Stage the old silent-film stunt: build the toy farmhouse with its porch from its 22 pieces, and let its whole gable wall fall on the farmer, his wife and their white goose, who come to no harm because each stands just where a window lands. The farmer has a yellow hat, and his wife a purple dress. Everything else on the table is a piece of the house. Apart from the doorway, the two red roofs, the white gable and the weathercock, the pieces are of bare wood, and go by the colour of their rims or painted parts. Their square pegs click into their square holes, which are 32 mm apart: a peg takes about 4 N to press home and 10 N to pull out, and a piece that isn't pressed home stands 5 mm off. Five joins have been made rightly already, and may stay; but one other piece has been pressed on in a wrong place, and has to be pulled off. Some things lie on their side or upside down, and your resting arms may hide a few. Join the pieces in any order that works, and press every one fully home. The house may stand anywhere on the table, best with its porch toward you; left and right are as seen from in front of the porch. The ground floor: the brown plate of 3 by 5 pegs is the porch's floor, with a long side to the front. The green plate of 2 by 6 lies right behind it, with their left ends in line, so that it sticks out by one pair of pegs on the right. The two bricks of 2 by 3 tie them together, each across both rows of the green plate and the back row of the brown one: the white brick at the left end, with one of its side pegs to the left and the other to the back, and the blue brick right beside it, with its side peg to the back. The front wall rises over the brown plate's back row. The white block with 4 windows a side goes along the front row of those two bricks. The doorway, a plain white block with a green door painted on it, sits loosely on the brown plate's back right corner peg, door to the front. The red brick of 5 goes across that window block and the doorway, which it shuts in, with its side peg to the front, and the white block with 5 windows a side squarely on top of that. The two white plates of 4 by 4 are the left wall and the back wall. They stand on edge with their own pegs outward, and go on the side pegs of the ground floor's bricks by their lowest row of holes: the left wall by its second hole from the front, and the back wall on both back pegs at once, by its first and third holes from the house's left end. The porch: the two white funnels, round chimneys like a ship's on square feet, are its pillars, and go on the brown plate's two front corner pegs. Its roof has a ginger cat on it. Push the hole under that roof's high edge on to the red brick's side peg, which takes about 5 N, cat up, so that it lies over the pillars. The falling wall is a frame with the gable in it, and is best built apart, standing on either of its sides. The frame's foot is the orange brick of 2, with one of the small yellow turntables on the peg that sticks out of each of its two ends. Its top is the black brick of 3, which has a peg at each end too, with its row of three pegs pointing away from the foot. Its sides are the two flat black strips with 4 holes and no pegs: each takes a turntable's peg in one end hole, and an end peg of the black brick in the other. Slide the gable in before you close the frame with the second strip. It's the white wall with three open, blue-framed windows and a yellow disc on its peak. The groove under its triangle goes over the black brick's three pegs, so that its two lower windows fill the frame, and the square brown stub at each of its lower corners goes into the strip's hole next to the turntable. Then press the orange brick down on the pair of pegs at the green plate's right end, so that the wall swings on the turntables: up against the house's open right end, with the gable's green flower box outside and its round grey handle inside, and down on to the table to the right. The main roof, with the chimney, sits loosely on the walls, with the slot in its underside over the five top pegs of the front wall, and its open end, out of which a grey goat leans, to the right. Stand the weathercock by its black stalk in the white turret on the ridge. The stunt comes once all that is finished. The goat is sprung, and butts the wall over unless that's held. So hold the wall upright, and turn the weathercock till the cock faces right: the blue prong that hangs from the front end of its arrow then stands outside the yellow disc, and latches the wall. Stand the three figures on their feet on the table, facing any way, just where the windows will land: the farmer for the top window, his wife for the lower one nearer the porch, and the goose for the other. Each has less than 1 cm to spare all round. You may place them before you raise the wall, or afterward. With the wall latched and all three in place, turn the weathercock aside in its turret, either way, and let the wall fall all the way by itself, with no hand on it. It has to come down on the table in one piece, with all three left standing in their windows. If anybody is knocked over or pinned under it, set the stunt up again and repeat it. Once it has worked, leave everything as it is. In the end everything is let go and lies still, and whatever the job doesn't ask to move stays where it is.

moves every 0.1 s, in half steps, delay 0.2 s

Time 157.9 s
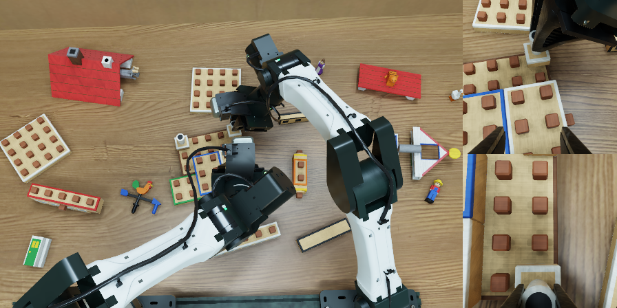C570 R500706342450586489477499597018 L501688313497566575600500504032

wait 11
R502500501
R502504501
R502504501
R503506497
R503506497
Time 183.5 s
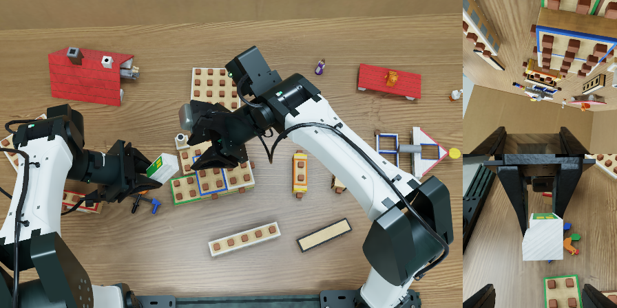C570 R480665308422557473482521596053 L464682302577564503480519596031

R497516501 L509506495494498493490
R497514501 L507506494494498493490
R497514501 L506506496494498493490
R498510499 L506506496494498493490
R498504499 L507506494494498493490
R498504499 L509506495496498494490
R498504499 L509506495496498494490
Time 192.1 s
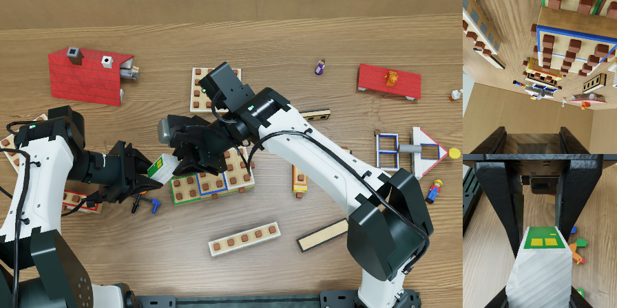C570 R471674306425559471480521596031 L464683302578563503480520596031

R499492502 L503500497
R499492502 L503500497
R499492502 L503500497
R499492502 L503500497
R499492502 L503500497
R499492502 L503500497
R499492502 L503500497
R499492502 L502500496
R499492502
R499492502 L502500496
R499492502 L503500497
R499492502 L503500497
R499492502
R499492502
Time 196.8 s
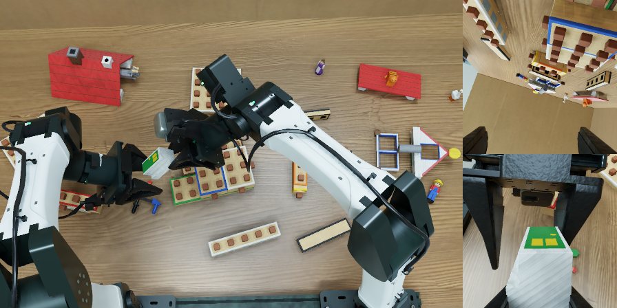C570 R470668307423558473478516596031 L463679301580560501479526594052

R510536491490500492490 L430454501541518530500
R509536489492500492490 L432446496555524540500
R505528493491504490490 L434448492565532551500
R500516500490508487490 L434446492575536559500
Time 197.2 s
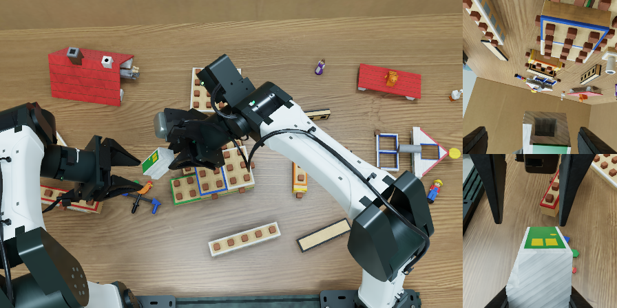C570 R470668307423558473478516596031 L456673301578563503479520596052

R498522506486518477490 L434450487573538565500
R495532511483528467490 L433452485567538569500
R492556514476542453490 L432448480562540574500
R492574514470552442490 L430446480561538577500
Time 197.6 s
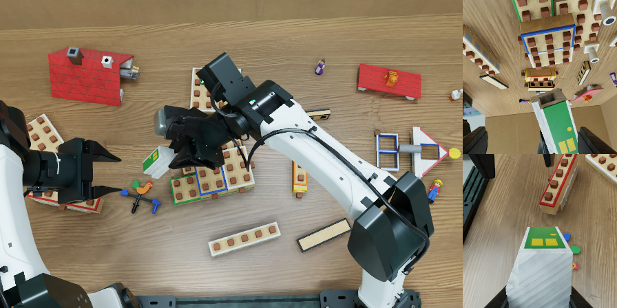C570 R470667307424560474484521596031 L447665299563576517493484598052

R493586521468562437490 L429462473552540578500
R498596525467568434490 L430478466544538577500
R504596528471574434490 L423496468536540580500
R507592529477578436490 L416514467530542584500
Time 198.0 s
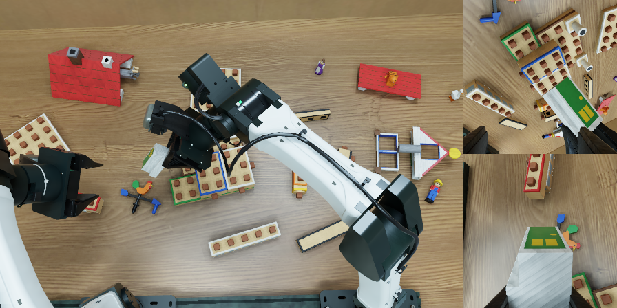C570 R468670308434573482511533594031 L440659295542585531519459589052

R510586528485582437490 L408538466518544588500
R514584530489584439490 L403556464510544591500
R517586531496588442490 L400568458499544591500
R520588534501590446490 L401570452493542590500
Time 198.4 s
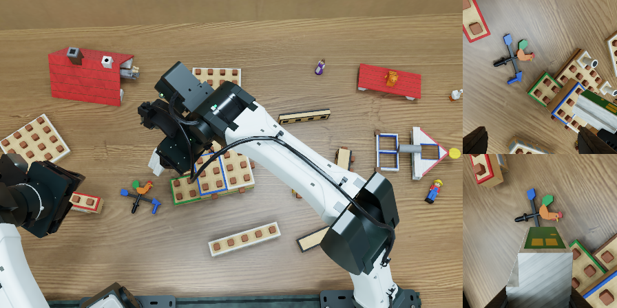C570 R468676310451587493551535578031 L429663291517590540550457575052

R525592532506586448490 L409558453488538582500
R525594532511584453490 L419548455486534574500
R530606528511570457490 L434528466486526559500
R533616520511558459490 L448514469487518547500
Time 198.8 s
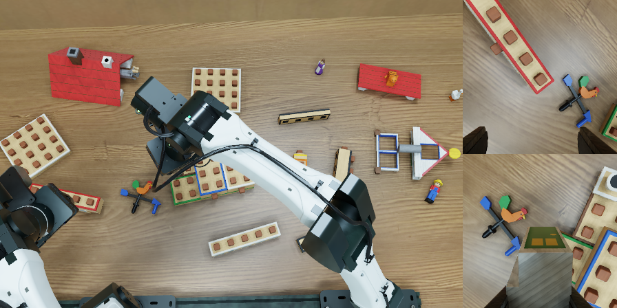C570 R468683312471595507584522550031 L418676286492591540575479563052

R532608516509540467490 L462508486490512528500
R530602511506526470490 L475508498494508515500
R528588505503516473490 L480502502495506511500
R525576502501508477490 L480498500497502512500
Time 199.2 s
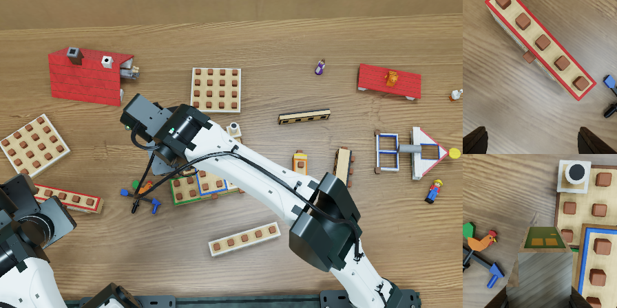C570 R469691315484597517596511527031 L413681282483591536583494555052

R522568498500504478490 L478492500501500513500
R523564497500502478490 L478490500501500513500
R522560498500502478490 L478490500501500513500
R522560498500500478490 L478488500501500513500
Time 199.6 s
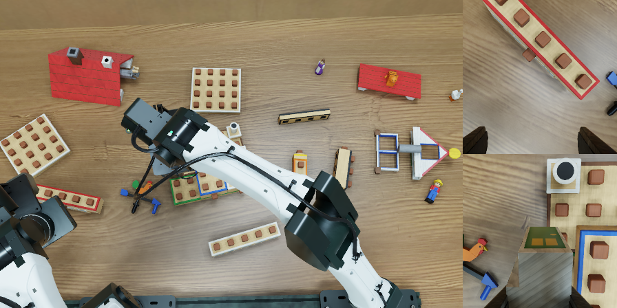C570 R470694316486597518597510523031 L413682283484592535584494554052

R520558498500500478490 L479488498501500513500
R520558498500500478490 L480488500501500513500
R520558498500500478490 L480488500501500513500
R520558498500500478490 L480488500501498513500
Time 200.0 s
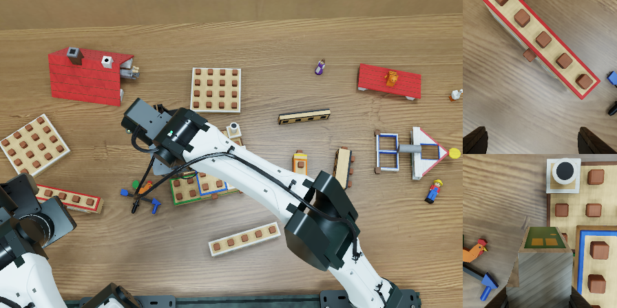C570 R470694316486597518597510522031 L413682282484592535584495554052

R520558498500500478490 L480488500501500513500
R520552498501500481490 L480490500501500513500
R517534496501500487490 L480488500501500513500
R509512499502500494490 L480490500501498513500
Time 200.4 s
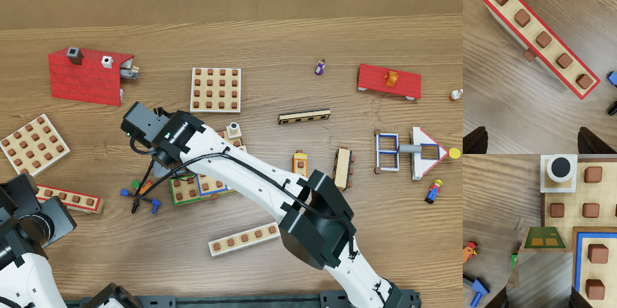C570 R471699315491598518597505522031 L413682282484592535584495554052

R503502503 L480488500501498513500
L480490500501498513500
L480488500501498513500
L480490500501498513500
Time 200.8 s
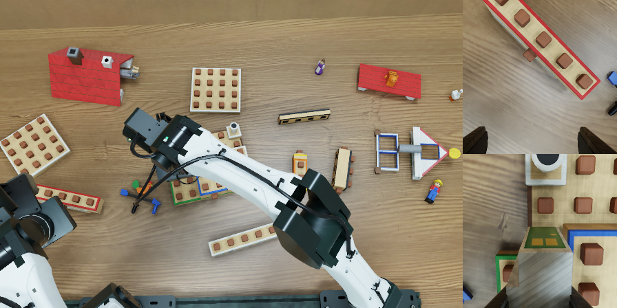C570 R473702315495598518597501522031 L413682282484592535584495554052

L480488500501498513500
L480488500502498512500
L480488500502498512500
L480488500501500513500
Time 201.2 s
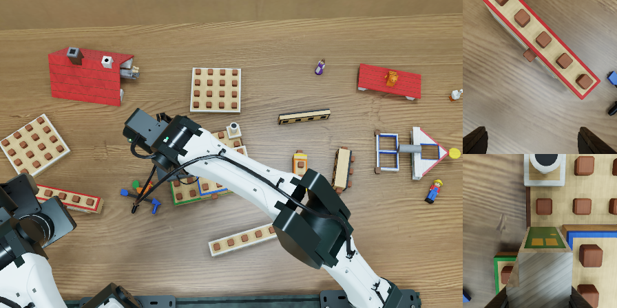C570 R473702315495598519597500522031 L413682282484592535584495554052

L480488500501500513500
L480488500501498513500
L480490500501498513500
L480488500501498513500
L480488500501498513500
R504496500 L480488500501498513500
R508496501 L480488500501498513500
R508496501 L480490500502498512500
R508496501 L484490498502500512500
R508496501 L490492498501500509500
R508496501 L490492498501500507500
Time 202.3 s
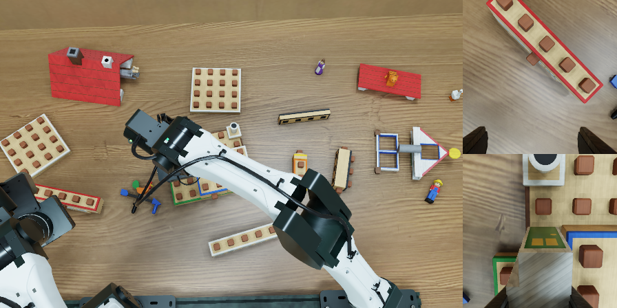C570 R473702315495598519597500522031 L412682283482592535584496554052

R506496500 L490492498501500507500
R506496500 L492492499501500507500
R508496501 L492492499501500507500
R508496501 L492492499501500507500
R506496500 L492492499501500507500
R506496500 L492492499501500507500
R508496501 L494494500
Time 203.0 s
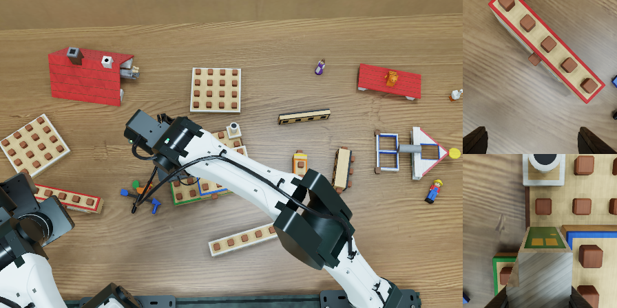C570 R473702315495598519597501522031 L412682283481592535584497554052

R506496500 L496496500
R508496501 L496498498
R508496501
R506496500
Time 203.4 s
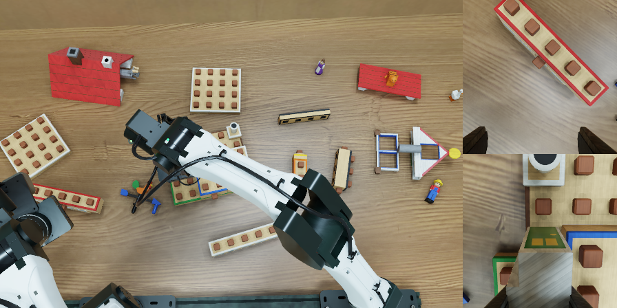C570 R473702315495598519597501522031 L411681283479591535584498554052

R506496500
R508496501
R506496500
R506496500
R506496500
R506496500
R508496501
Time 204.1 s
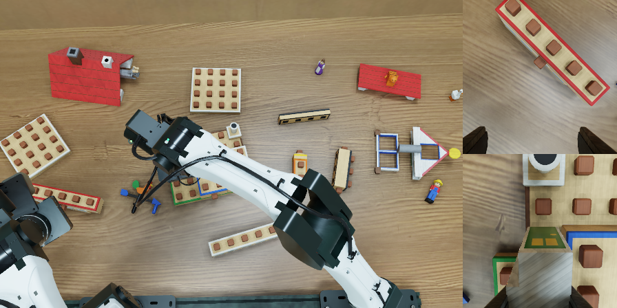C570 R473702315495598520597501522031 L411681282479591535584499554052

R508496501
R506496500
R506496502
R506496500
R506496500
R510492502
R513490501
R512490503
R512492503
R506490502
R503492503
R503492503
R503492503
R503492503
R503492503
R503492503
R503492503
R501492503
R500492500
R500492500
R500492500
R500492500
R500492500
R500492500
R500492500
R500492500
R500492500
R499492502
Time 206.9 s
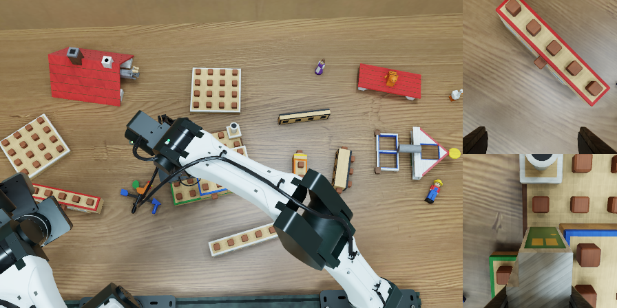C570 R474703315496598519597500523031 L411681282479591535584499554052

R499494502
R497494501
R497494501
R497494501
R497494501
R497494501
R497494501
R497494501
R497492503
R498490506501500503490
R496492505
R495492507
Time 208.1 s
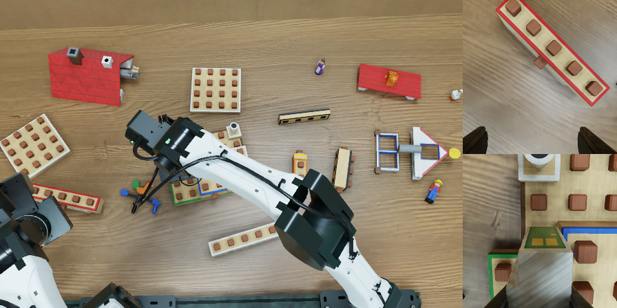C570 R474702315496598519597500523031 L411681282479591535584499554052

R496494505
R498496506
R498496506
R498498506
R500500506
R500500506
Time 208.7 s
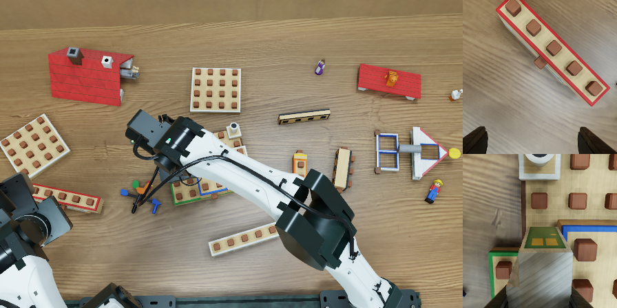C570 R474702314496598518597500523031 L411681282479591535584499554052

R500500506
R498500506
R498500506
R498500506
R498500506
R498500506
R498500506
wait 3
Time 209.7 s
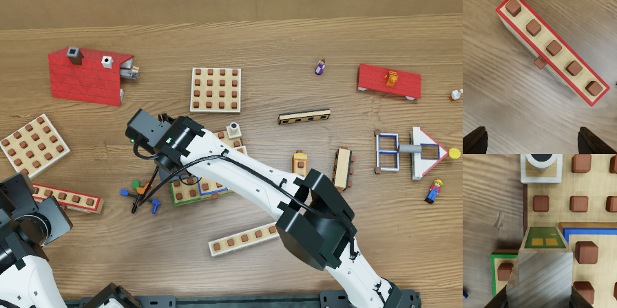C570 R474702315495598519597501523031 L411681282479591535584499554052

R501504503
R501506503
R504506502
R504506500
R505506498
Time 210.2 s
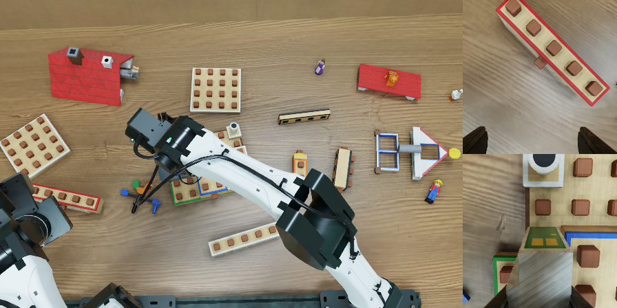C570 R473702315494598519597501523031 L411681282479591535584499554052

R505506498
R505506498
R503506499
R504506500
R503504499
R503504499
R503504499
R503504499
R503504499
R503504499
R503504499
R503504499
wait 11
R500504500
R500508500
R500510500
R500510500
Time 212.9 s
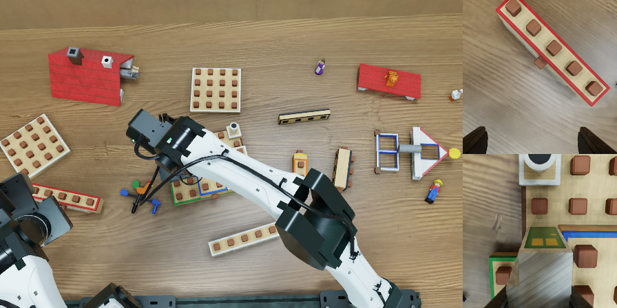C570 R474703315495598519597501523031 L411681282479591535584499554052

R500510500
R500510500
R500510500
R500510500
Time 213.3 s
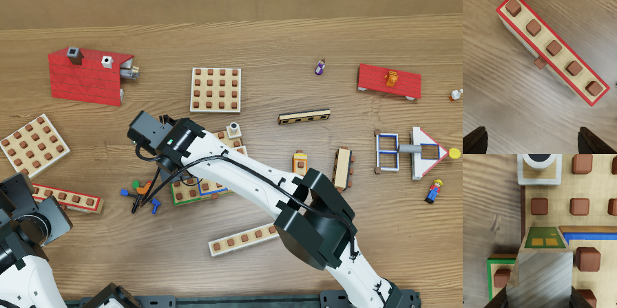C570 R474704315495598519597501523031 L411681282479591535584499554052

R498508499
R500506500
R497506501
R498506499
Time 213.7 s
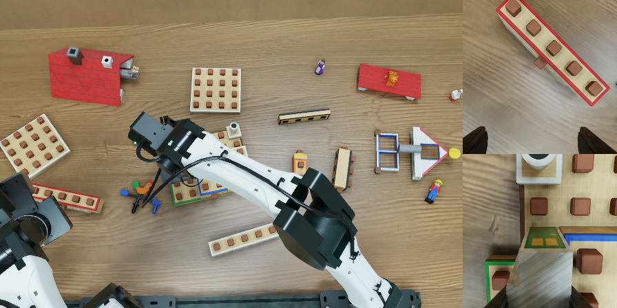C570 R474705315495598519597501523031 L411681282479591535584499554052

R497504501
R500506500
R500504500
R500506500
R500504500
R500504500
R500504500
R498504499
hold
hold
R498504499
hold
R499504502
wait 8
R498504499498500499516
R500504500500500500516
R499502502500500500514
R500502500
hold
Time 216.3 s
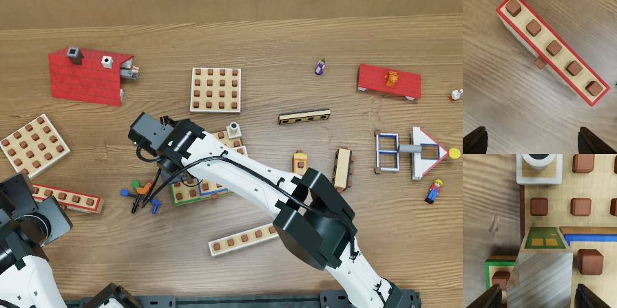C570 R474705315495598520597501523045 L411681282479591535584499554052

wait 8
R490466498500500506500 L495490507499492497500
R480428496500500515500 L490478513499486497500
R486416498505500515500 L484490524495472487500
R492414499508500512500 L483510525488462478500
R511416483512500507500 L478530536483448467500
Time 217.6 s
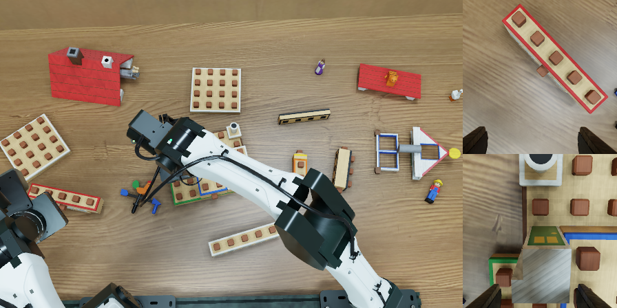C570 R474703315494598520597501523046 L409679284477590536583499556052

R519418475518498508500 L475540544481436464500
R536410461529494508500 L473548549481426464500
R542410451540488508500 L473556549477422467500
R561416441550488510500 L477564545476424470500
